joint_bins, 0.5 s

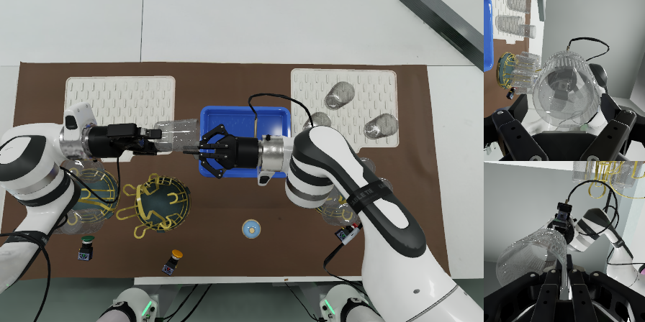R joints 21 15 8 -109 109 116 45, 539 115 310, 5 100 1, -99 5 -9, 8. L joints -10 7 8 -117 -89 88 27, 560 164 315, 1 -100 -2, 13 -2 99, 88. Camera 449 -1 856, 12 -2 -99, -1 -100 2

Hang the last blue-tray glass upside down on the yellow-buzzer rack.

128 127 128 127 128 128 128 0 131 128 125 128 129 128 128 255
